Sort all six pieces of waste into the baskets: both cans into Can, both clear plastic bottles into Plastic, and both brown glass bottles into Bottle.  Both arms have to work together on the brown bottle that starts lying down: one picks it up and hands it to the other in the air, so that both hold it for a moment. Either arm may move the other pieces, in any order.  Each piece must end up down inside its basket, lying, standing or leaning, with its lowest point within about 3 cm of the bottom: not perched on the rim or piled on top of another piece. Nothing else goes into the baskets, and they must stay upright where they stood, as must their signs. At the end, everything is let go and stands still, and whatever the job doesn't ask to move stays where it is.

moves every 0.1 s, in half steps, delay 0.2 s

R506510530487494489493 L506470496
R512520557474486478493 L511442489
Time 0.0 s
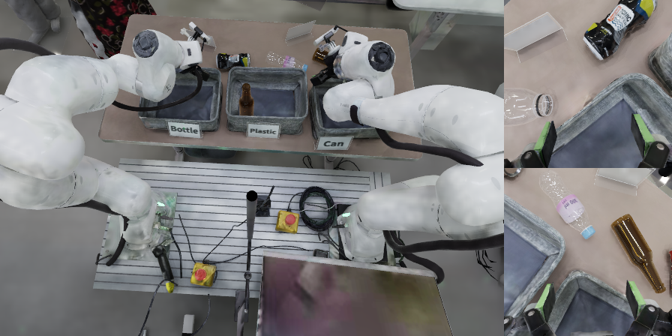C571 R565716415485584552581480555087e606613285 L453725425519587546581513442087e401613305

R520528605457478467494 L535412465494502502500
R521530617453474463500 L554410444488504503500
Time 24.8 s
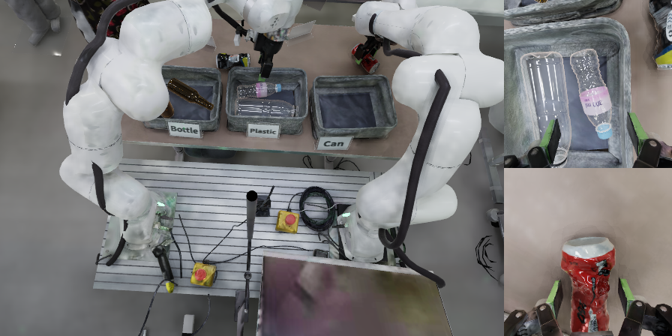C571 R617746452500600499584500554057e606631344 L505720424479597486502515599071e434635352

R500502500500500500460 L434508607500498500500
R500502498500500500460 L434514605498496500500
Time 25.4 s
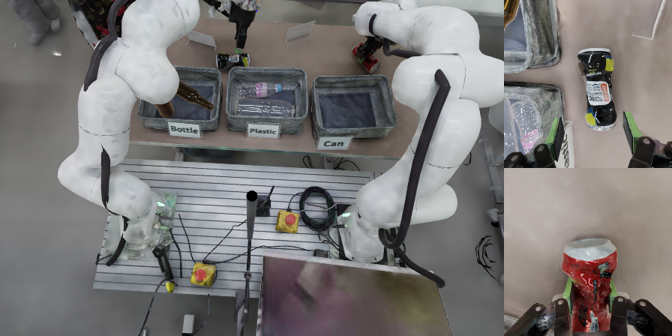C571 R617741453499600500584500554042e606629342 L489728450479596484499517599071e433646364

R502406500 L500492498
R502428498
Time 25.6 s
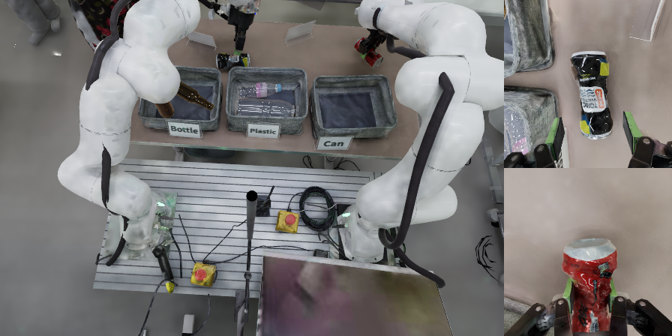C571 R617732453499600501584500555041e606627340 L489728450479596484499516599071e433647364

R502472500
R504494500
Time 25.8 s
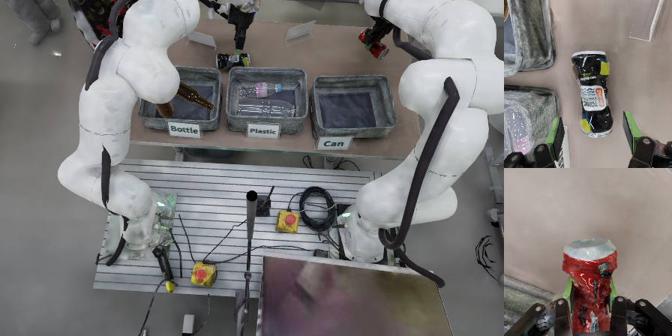C571 R617724453499600500584501555041e606626337 L489727450479596484499516599071e433646364

R504504500
hold
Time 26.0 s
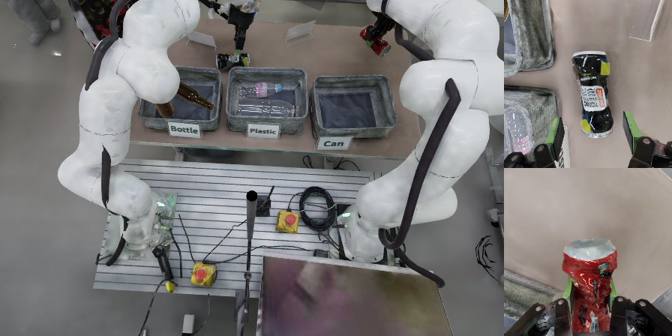C571 R617723452499600500584501554041e606626337 L488727450479596484499516599071e433646364

hold
hold
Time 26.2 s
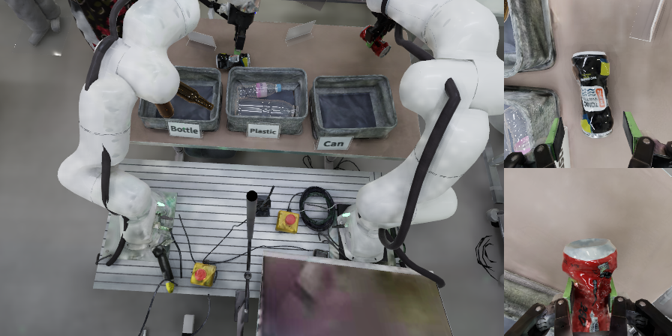C571 R617723452499600500584501554041e606626337 L488727450479596484499516599071e433646364

hold
hold
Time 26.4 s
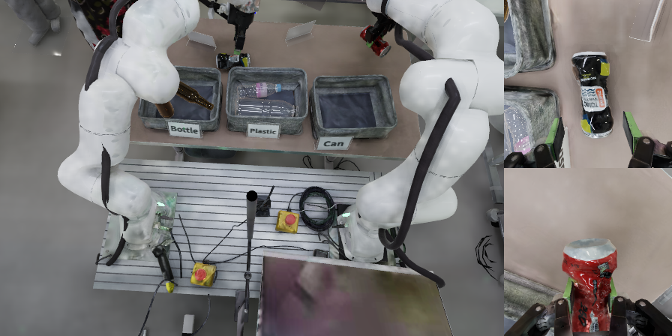C571 R617723453499600500584501554041e606626337 L488727450479596484499516599071e433646364

hold
R494494468 L494528498
R489490437 L486554497
R482482393 L479578494
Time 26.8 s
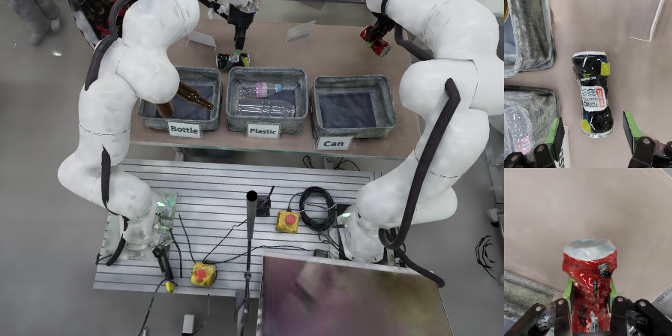C571 R617723451500600500584501554041e606624335 L488729450479596484500516599071e432646364

R480478375 L479580490
R480480367 L487554491
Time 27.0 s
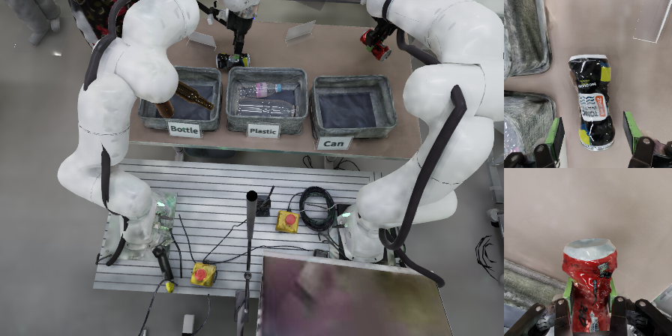C571 R615721441500600500584501554041e606620326 L486737449479596484499517599071e432646364

R480480371502502498490 L494532494
R480496373 L496510498502498500460
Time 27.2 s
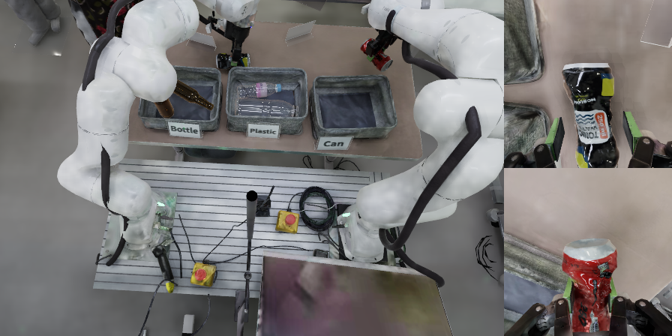C571 R613718427500600500584501554041e606616313 L484745448479596484500517599071e431645364

R478508373 L496508498502498500460
R487562413 L498504500500500500460
